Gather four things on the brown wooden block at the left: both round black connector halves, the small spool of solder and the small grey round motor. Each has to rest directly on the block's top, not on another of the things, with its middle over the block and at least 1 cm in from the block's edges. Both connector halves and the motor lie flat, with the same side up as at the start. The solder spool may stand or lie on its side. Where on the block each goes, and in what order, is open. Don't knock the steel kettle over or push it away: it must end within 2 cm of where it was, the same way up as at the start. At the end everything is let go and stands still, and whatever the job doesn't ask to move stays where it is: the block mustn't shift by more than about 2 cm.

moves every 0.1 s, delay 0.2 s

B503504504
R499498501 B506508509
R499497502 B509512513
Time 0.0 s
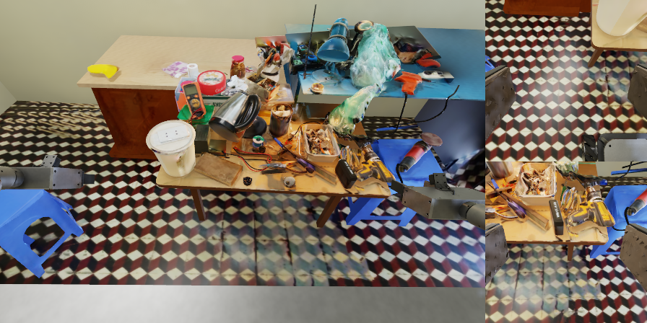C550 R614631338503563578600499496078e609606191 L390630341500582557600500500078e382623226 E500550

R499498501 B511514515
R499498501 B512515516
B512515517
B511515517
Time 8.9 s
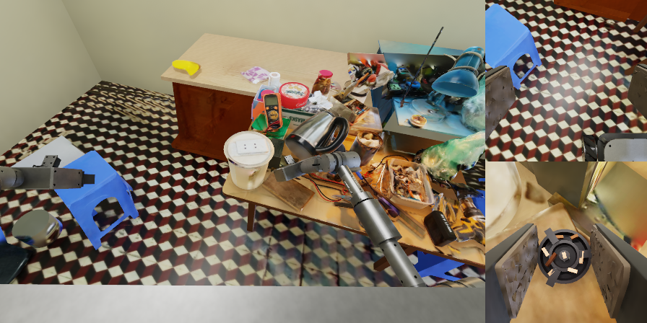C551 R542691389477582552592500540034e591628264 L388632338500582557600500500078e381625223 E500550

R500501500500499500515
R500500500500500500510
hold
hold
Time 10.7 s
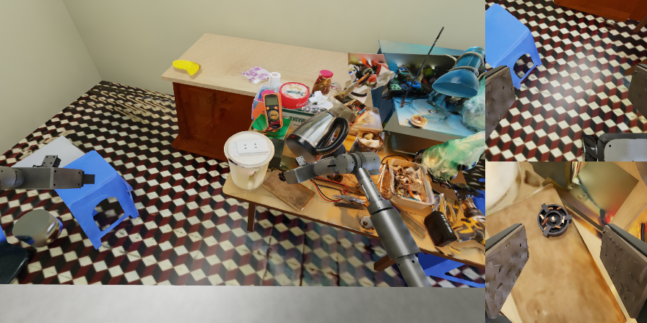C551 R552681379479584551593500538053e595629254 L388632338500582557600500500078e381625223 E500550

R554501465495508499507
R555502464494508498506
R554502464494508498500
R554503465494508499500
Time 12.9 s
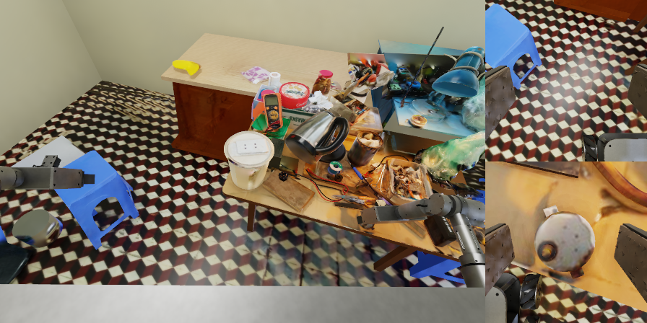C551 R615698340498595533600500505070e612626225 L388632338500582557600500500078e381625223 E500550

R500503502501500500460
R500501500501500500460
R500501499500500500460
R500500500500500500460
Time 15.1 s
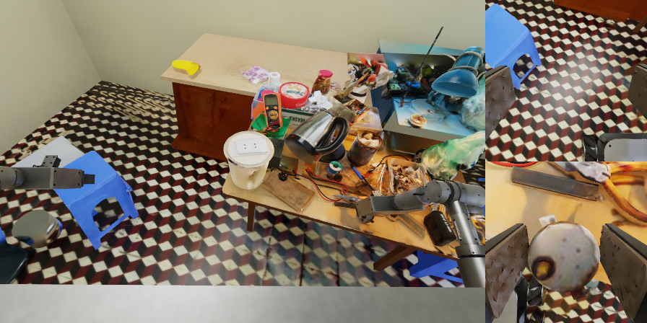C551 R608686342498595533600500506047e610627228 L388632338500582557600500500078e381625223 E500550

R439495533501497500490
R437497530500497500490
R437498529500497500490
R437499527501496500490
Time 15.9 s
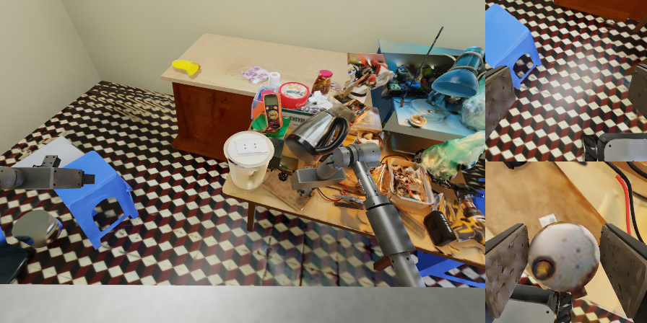C551 R555685367496595532599500514047e588629258 L388632338500582557600500500078e381625223 E500550

R478525515
R491523507
R498514503
R499506501500499500515
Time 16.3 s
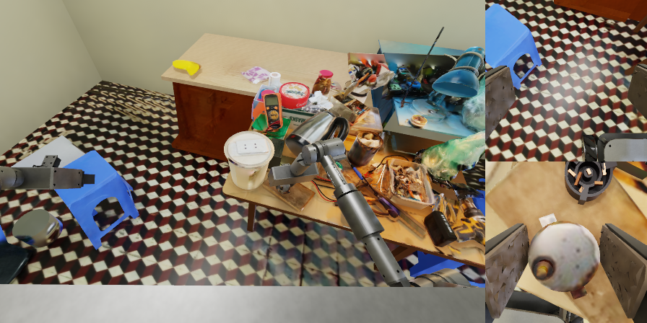C551 R541692374495595532599500516047e581626266 L388632338500582557600500500078e381625223 E500550

R500502500500499500515
R500500500500500500510
hold
hold
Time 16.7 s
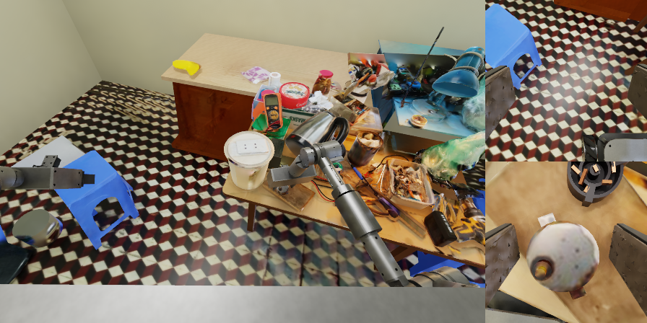C551 R540694375495594532599500517063e581626267 L388632338500582557600500500078e381625223 E500550

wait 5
R500491500
R500481500
R503473496
R506470490
R520477494
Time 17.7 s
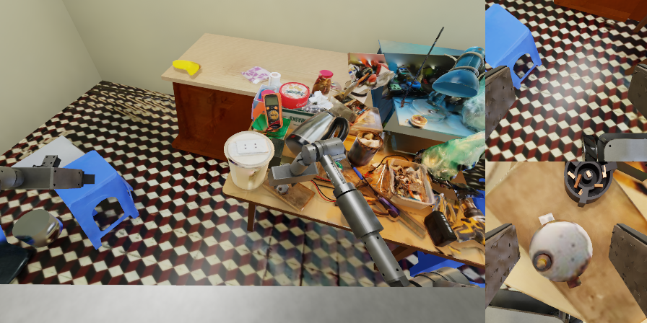C551 R541689374495594532599500516062e581626267 L388632338500582557600500500078e381625223 E500550

R535487500500502500500
R550492507500504500494
R559494511501503500494
R564496513501503500495
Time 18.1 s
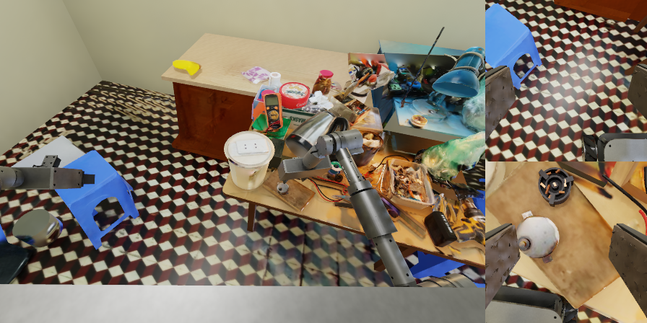C551 R551680374495594533599500515061e585627265 L388632338500582557600500500078e381625223 E500550

R565498513500504500500
R564499513500504500500
R563500513500504500500
R555506513500503500500
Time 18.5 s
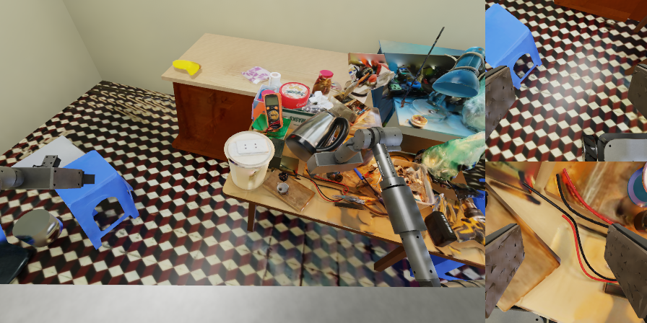C551 R577678379497594534599500510056e596627266 L388632338500582557600500500078e381625223 E500550

R547511513500502500500
R527516511
R511519509
R503511505
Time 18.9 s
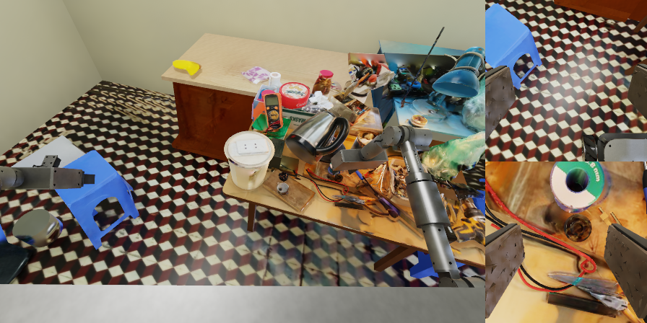C551 R598682384498594533600500506055e605626269 L388632338500582557600500500078e381625223 E500550

R500503501
hold
hold
hold
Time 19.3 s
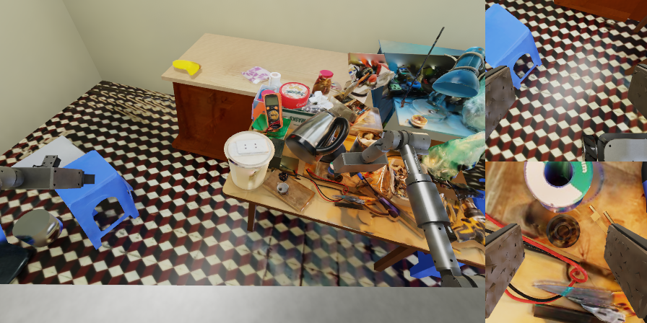C551 R600687384498595533600500506055e606626270 L388632338500582557600500500078e381625223 E500550

R500508503
R499516505500501500500
R498519506
R499518507
R499513505
R499508503
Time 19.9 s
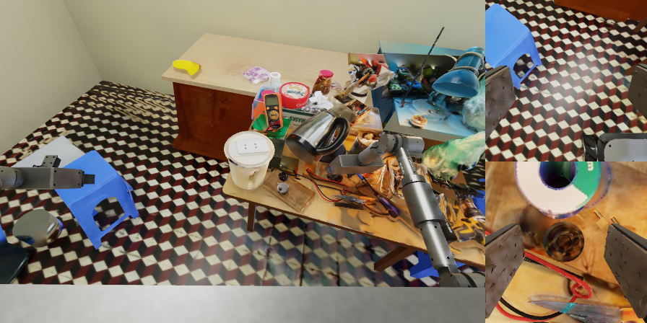C551 R600692387498594533600500505055e606626271 L388632338500582557600500500078e381625223 E500550

R500504502500500500460
R500501501500500500460
R500500500500500500464
R500500500500500500470
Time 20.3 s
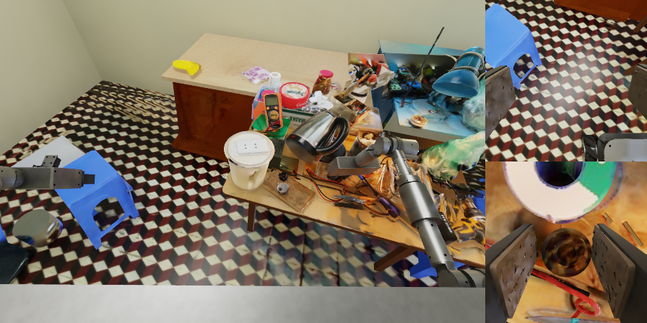C551 R599696388498594533600500505034e605626272 L388632338500582557600500500078e381625223 E500550

R500500500500500500470
R500500500500500500471
R500492497
R501484495
R500483490
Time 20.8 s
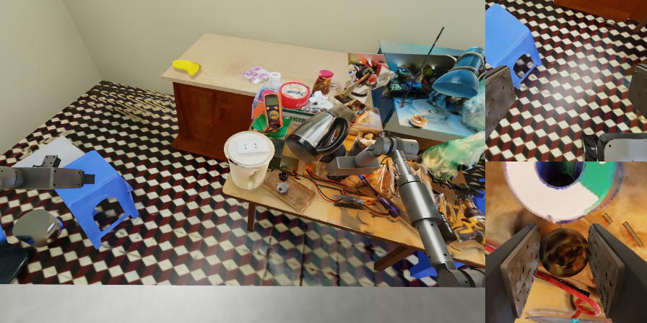C551 R599695388498594533600500505031e605626272 L388632338500582557600500500078e381625223 E500550

R499485486
R499493491
R500498497
hold
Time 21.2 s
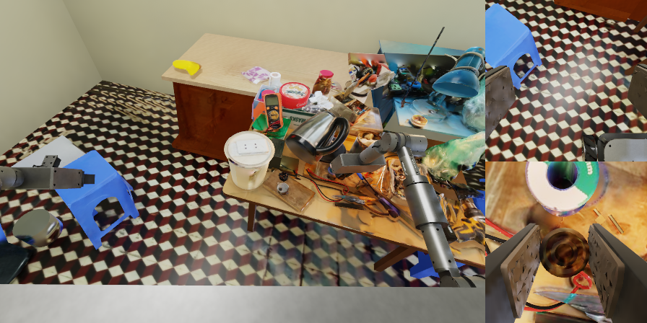C551 R599688385498594534600500505031e605626269 L389632338500582557600500500078e381625223 E500550

hold
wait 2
R495495494
R490491487
R472491482
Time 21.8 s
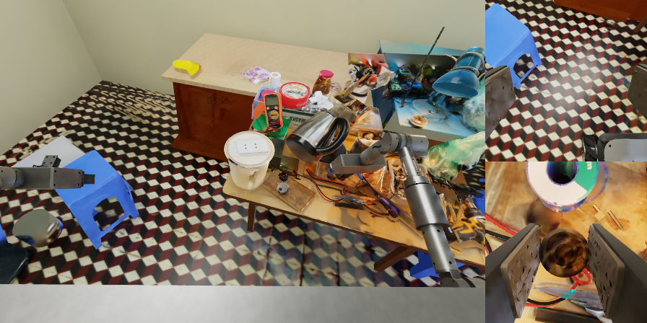C551 R599687384498594534600500505031e605627268 L388632338500582557600500500078e381625223 E500550

R456492480
R442495483500498500490
R438497486
R441501491
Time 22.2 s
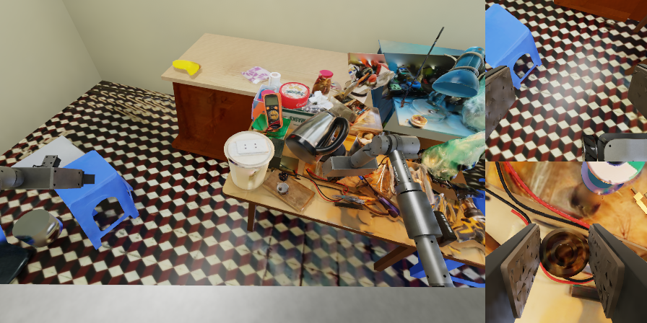C551 R585684377498594534600500505031e599628263 L388632338500582557600500500078e381625223 E500550

R446504497
R464517503
R481527507
R492523503
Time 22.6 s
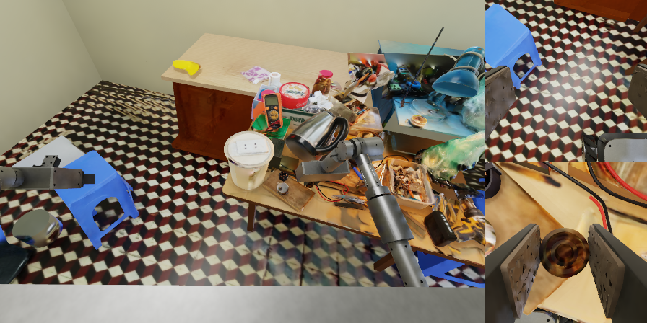C551 R562686374498594533600500506031e589628262 L388632338500582557600500500078e381625223 E500550

R498514501
R500506501500499500515
R500502500500499500515
R501500500500500500510
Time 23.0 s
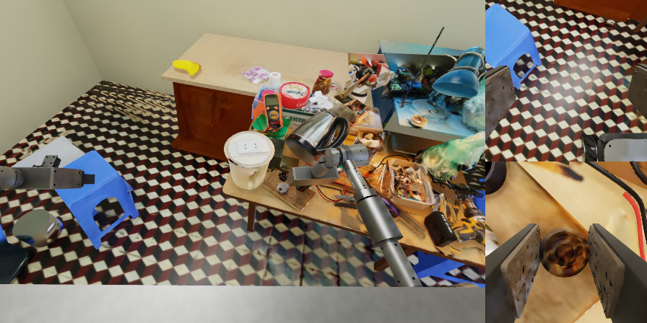C551 R559694375498594533600500507033e587628263 L388632338500582557600500500078e381625223 E500550

hold
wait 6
R500489500
R500478500
R509472503503498500506
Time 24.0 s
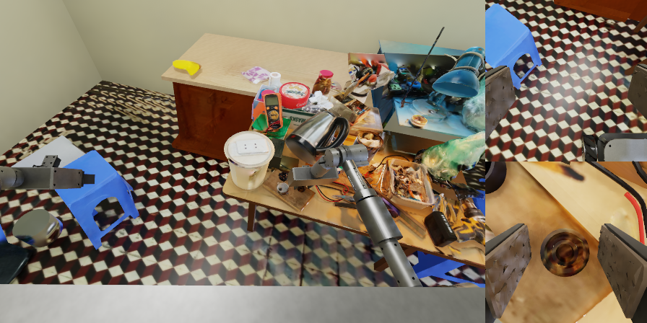C551 R559693375498594533600500507046e587628263 L388632338500582557600500500078e381625223 E500550

R518470506505497500506
R538479512511494501518
R553488516515491502516
R565494517517491503512
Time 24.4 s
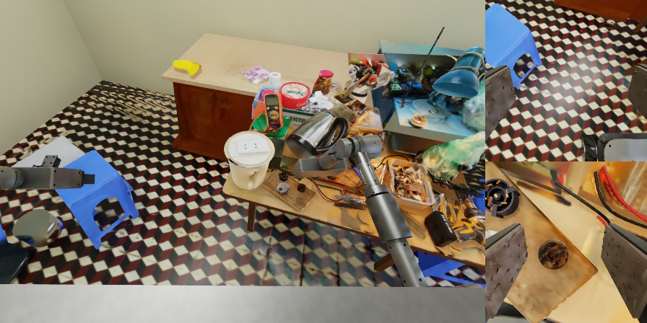C551 R562682377496593537600500510051e589628263 L388632338500582557600500500078e381625223 E500550

R567496518518491504507
R561501519516492504500
R552506520513493504500
R529511520508496503500
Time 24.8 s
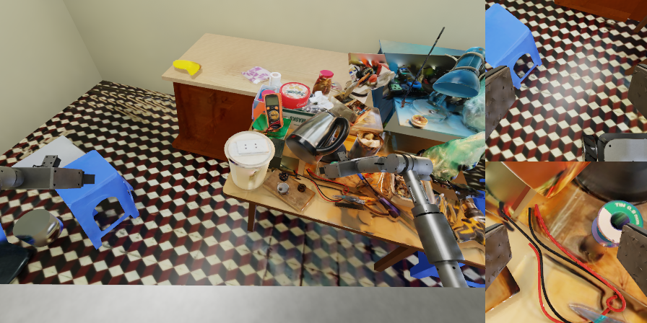C551 R589679386484579560597500526074e609629251 L389632338500582557600500500078e381625223 E500550

R510515519503499501500
R501510510
R499501503
hold
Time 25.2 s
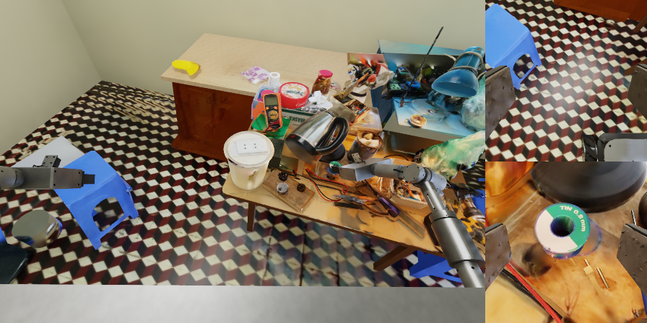C551 R600685393478572566595500531074e618628251 L388632338500582557600500500078e381625223 E500550

hold
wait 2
R498507505
R496513510501500501500
R495514513
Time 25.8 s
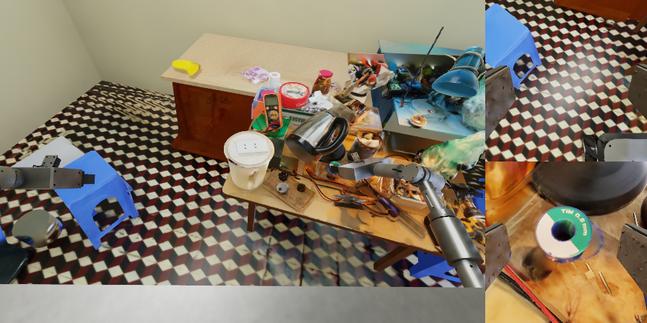C551 R600685393478572566595500531074e617628252 L389632338500582557600500500078e381625223 E500550

R495514514
R496509511
R497505507
R498502503500500500460
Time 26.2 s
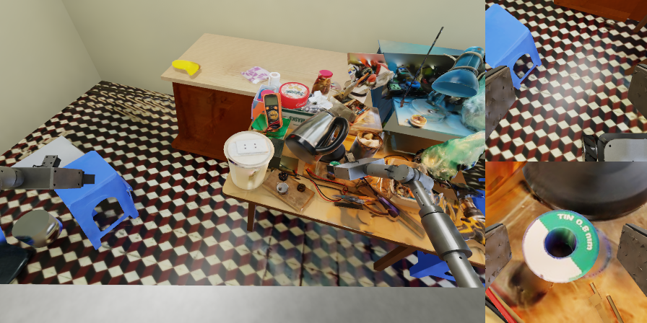C551 R599691398478571566595501531074e616627257 L388632338500582557600500500078e381625223 E500550

R499501501500500500460
R500500500500500500460
R500500500500500500460
R500500500500500500460
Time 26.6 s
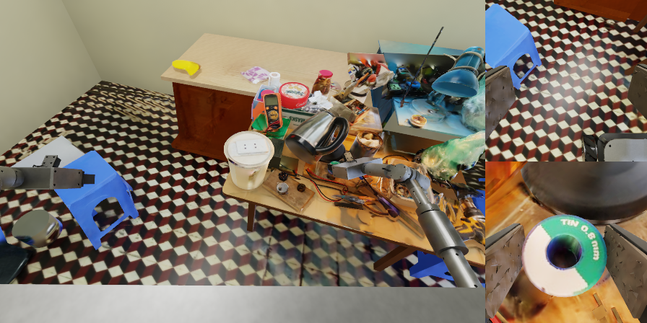C551 R598691400478571567595501531052e616627258 L388632338500582557600500500078e381625223 E500550

R500500500500500500460
R501492497
R502483495
R503483490
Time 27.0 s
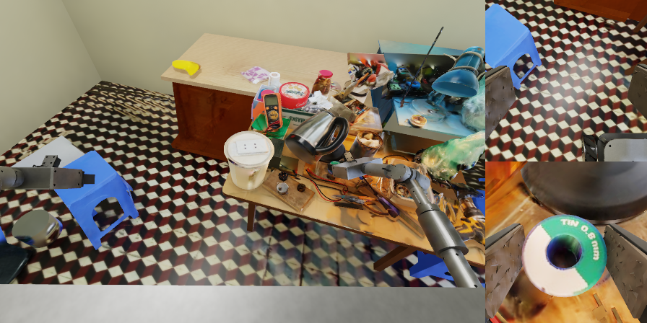C551 R598691400478571567595500531052e616627258 L388632338500582557600500500078e381625223 E500550

R504486486
R503493490
R501498498
hold
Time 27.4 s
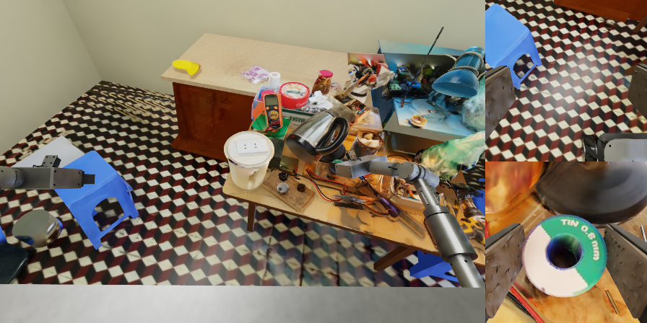C551 R598684396477571567595501532052e617628254 L389632338500582557600500500078e381625223 E500550

hold
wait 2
R498495491
R496490482500501499490
R485491467
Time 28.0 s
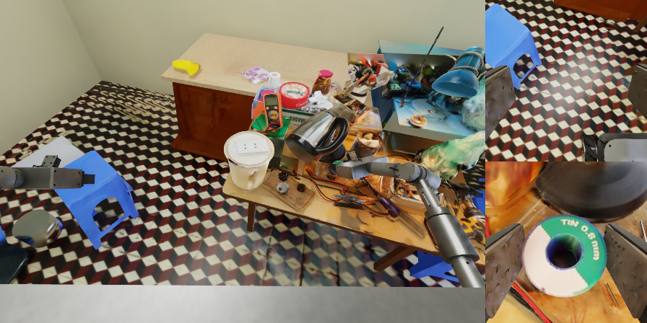C551 R598684395478571567595500532052e617628252 L388632338500582557600500500078e381625223 E500550

R473493456
R460496451
R455497452
R446499460499501501490
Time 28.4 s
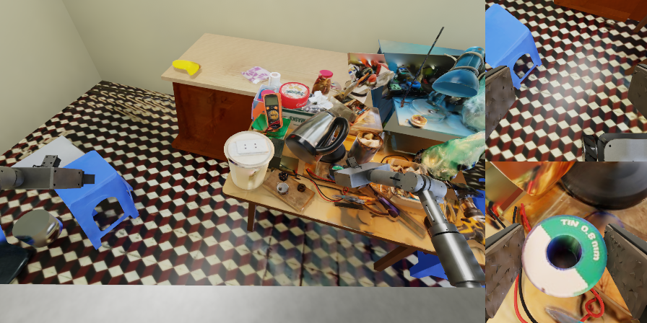C551 R590679381479571567595499530052e612628240 L388632338500582557600500500078e381625223 E500550

R442501469
R441503477
R445504482
R461516492
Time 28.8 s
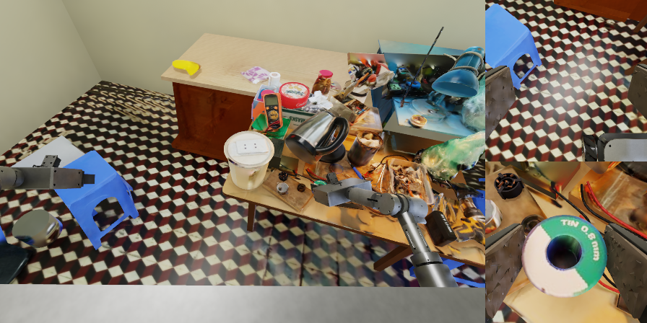C551 R571680367480572566596500529052e599628226 L388632338500582557600500500078e381625223 E500550

R476528500
R491524501
R497514501
R499506501501501500515
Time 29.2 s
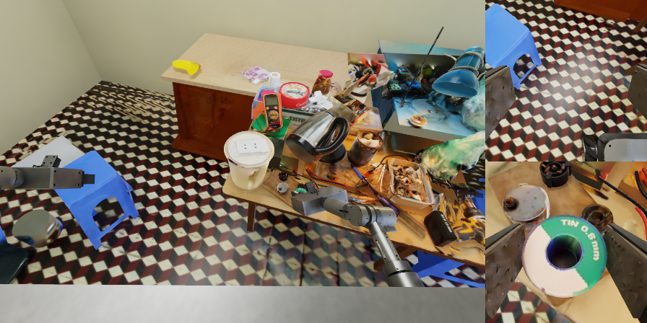C551 R554688362479572566596500529052e588627223 L388632338500582557600500500078e381625223 E500550

R499502500500501500515e506501501
R500500500500500500510e508501502
hold
hold
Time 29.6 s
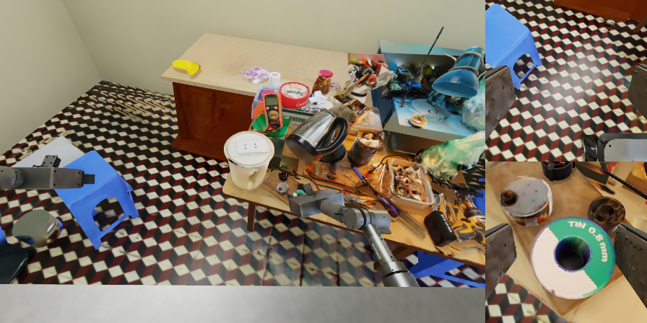C551 R553690363480571567596501528067e589627223 L388632338500582557600500500078e381625223 E500550

hold
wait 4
R500492500
R500483500
R501467496499500499500
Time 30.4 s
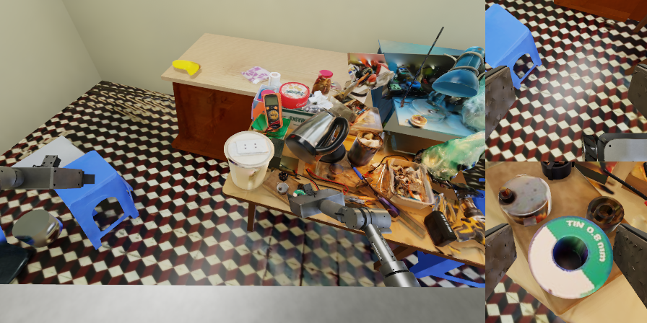C551 R553689363480571567596500529067e589627223 L388632338500582557600500500078e381625223 E500550

R502456492497500499500
R503452488495500499509e501501502
R505453486495500498509e504502507
R505465489497500498506
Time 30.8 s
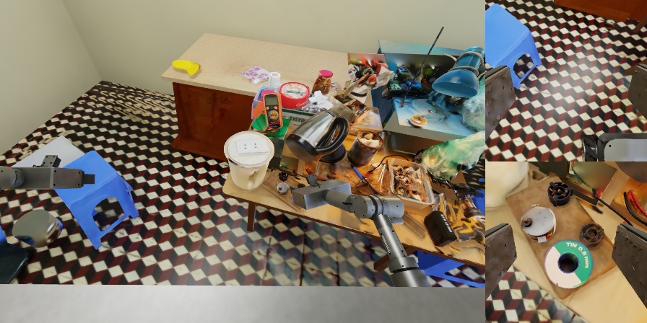C551 R553674361480574565596500529070e588627223 L388632338500582557600500500078e381625223 E500550

R502476493497500499500
R501489497
R500496500e506501502
Re506501500
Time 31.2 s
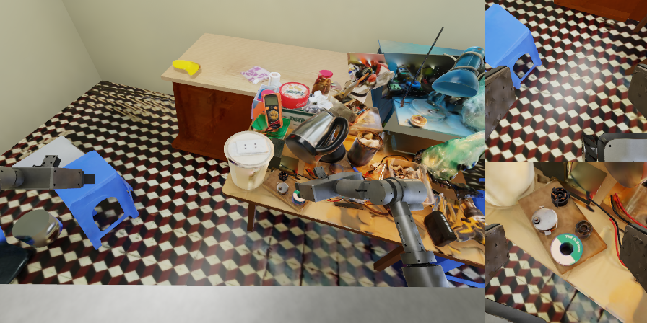C551 R555661356482578560596500529078e588627225 L388632338500582557600500500078e381625223 E500550

hold
hold
hold
hold
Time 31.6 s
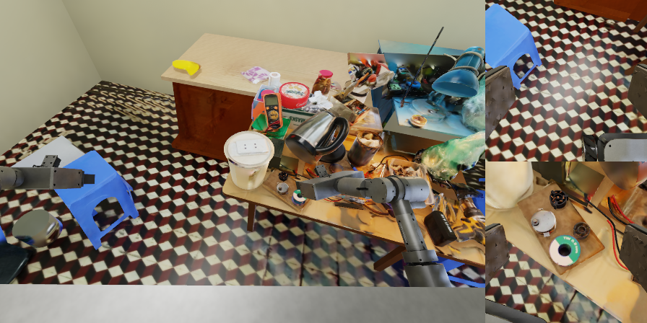C551 R556661357482577561596500529078e589627226 L388632338500582557600500500078e381625223 E500550

hold
hold
hold
hold
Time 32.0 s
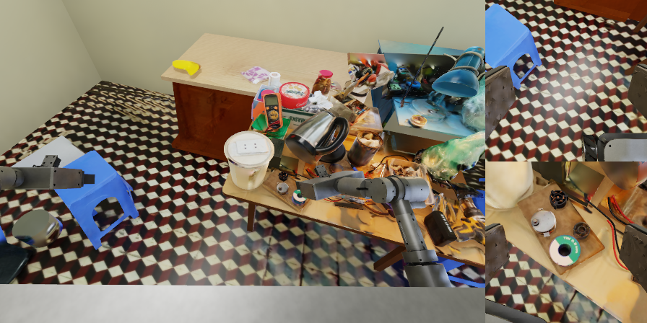C551 R556661357482577561596500529078e589627226 L388632338500582557600500500078e381625223 E500550

hold
hold
hold
hold
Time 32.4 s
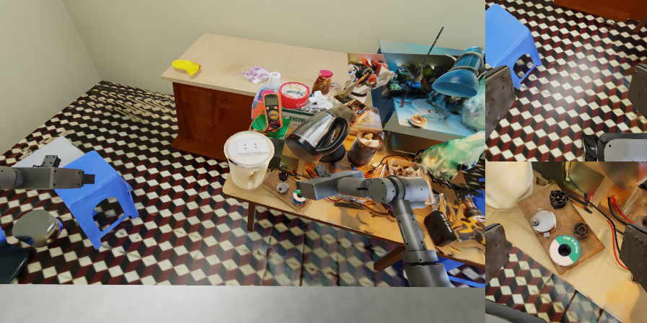C551 R556661357482577561596500529078e589627226 L388632338500582557600500500078e381625223 E500550

hold
hold
hold
hold
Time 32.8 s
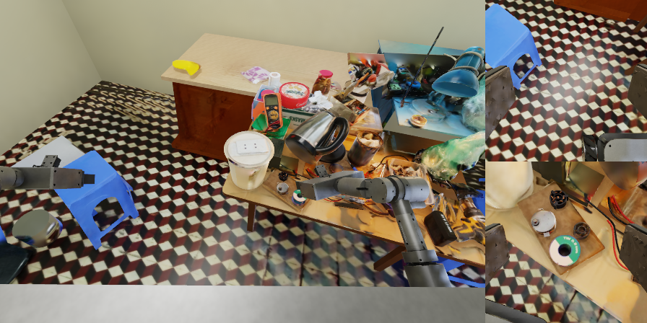C551 R556661357482577561596500529078e589627226 L388632338500582557600500500078e381625223 E500550

done
